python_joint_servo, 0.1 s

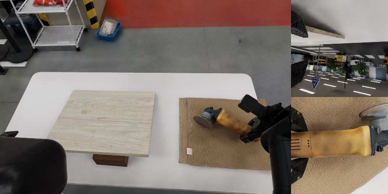R joints -21 -51 11 -66 16 17 67, 468 -538 32, 28 17 -95, 81 -57 13, 48. L joints 48 33 29 -112 128 32 -8, 350 347 155, 90 -38 -21, 22 -1 98, 50. Camera 17 -207 886, 59 10 -80, 7 -100 -7
right.servo_j([-0.363, -0.892, 0.199, -1.147, 0.275, 0.291, 1.176])
right.gripper.move(0.048)
left.servo_j([0.844, 0.583, 0.502, -1.953, 2.239, 0.561, -0.131])
left.gripper.move(0.050)

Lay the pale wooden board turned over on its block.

right.servo_j([-0.366, -0.890, 0.207, -1.137, 0.272, 0.293, 1.194])
right.gripper.move(0.007)
